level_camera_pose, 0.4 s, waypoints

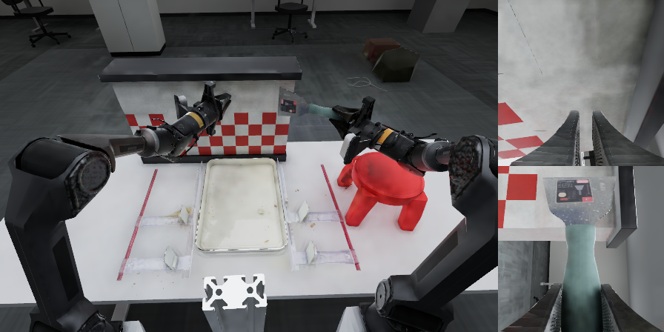R 232 356 561, -56 -1 83, -1 -100 -2, 27. L -69 349 636, 53 0 85, 11 -99 -7, 9. Camera 637, 0 70 72, 100 1 0
R558589390444499583499400498027 L483587409553500585511401493009

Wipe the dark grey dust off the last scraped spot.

R558589385450500587506400503000 L481588407553500585511401493009
